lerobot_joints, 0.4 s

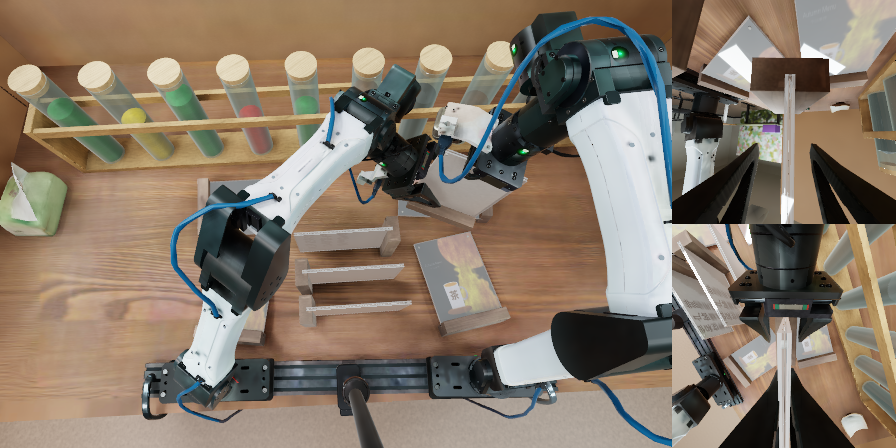R joints 7 99 107 -93 -12 -63, 310 -184 270, 6 22 -97, 93 -36 -2, 6. L joints -39 130 116 -57 51 -114, 318 -156 181, -31 -74 -60, 93 -38 -2, 51. Camera 62 27 786, 31 -1 -95, -2 -100 0
{"right_j1.pos": 6.6, "right_j2.pos": 99.1, "right_j3.pos": 107.0, "right_j4.pos": -93.4, "right_j5.pos": -12.3, "right_j6.pos": -62.6, "right_grip.pos": 7, "left_j1.pos": -38.5, "left_j2.pos": 130.2, "left_j3.pos": 115.6, "left_j4.pos": -57.5, "left_j5.pos": 50.9, "left_j6.pos": -114.0, "left_grip.pos": 55}

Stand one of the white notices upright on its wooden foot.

{"right_j1.pos": 6.6, "right_j2.pos": 99.1, "right_j3.pos": 107.0, "right_j4.pos": -93.4, "right_j5.pos": -12.3, "right_j6.pos": -62.6, "right_grip.pos": 0, "left_j1.pos": -33.2, "left_j2.pos": 129.7, "left_j3.pos": 123.4, "left_j4.pos": -71.4, "left_j5.pos": 51.5, "left_j6.pos": -106.0, "left_grip.pos": 77}
